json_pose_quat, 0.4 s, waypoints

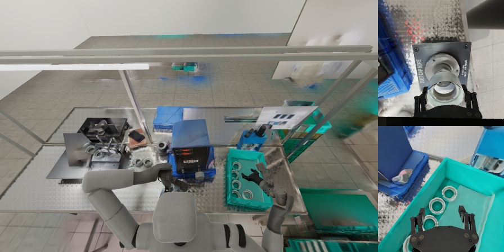R 360 -437 201, 76 31 -57, 38 -93 0, 72. L 265 104 162, -2 1 -100, -97 22 2, 70. Camera -51 -53 1168, 66 2 -75, 0 -100 -2
{"right": {"position": [0.360, -0.437, 0.201], "rotation": [0.088, -0.869, -0.171, -0.456], "gripper": 0.072}, "left": {"position": [0.265, 0.104, 0.162], "rotation": [0.004, 0.623, -0.782, -0.010], "gripper": 0.070}}

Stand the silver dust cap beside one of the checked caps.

{"left": {"position": [0.339, 0.174, 0.184], "rotation": [-0.002, 0.627, -0.779, -0.004], "gripper": 0.058}}
